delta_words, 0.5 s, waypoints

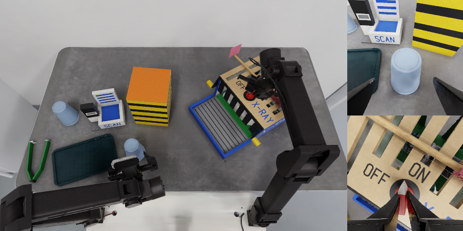R 304 698 432, -1 95 30, 88 15 -45, 12. L -153 777 195, -21 58 79, 96 -1 26, 89. Camera 893, 0 90 43, 100 0 0

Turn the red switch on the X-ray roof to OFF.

R up 1 away 1 ccw 42 tipright 14 close 7 L right 0 tipaway 0
